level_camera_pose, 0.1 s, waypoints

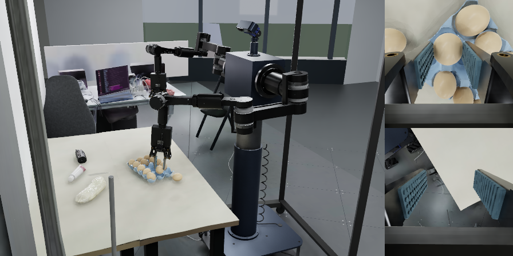R -211 663 2237, 0 100 1, -99 0 17, 56. L -160 791 1623, -8 100 2, -99 -9 12, 35. Camera 867, 0 34 94, 100 0 0
R447666809500600501401500517056 L460698656492600502401491512035

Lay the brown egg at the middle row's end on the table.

R447666809501600501401500517058 L460693660491600501401491511030
